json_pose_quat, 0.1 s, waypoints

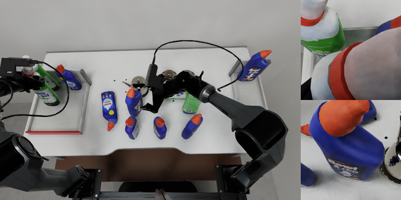R 314 40 182, 14 69 -71, 98 -22 -2, 100. L 375 490 245, 62 0 -78, -7 -100 -6, 67. Camera -11 7 862, 41 2 -91, -2 -100 -3
{"right": {"position": [0.314, 0.040, 0.182], "rotation": [0.245, -0.725, -0.576, -0.289], "gripper": 0.100}, "left": {"position": [0.375, 0.490, 0.245], "rotation": [0.018, -0.944, 0.044, -0.328], "gripper": 0.067}}

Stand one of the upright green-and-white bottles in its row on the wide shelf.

{"right": {"position": [0.315, 0.039, 0.185], "rotation": [0.237, -0.719, -0.582, -0.298]}, "left": {"position": [0.388, 0.531, 0.236], "rotation": [0.010, -0.928, 0.022, -0.371], "gripper": 0.026}}
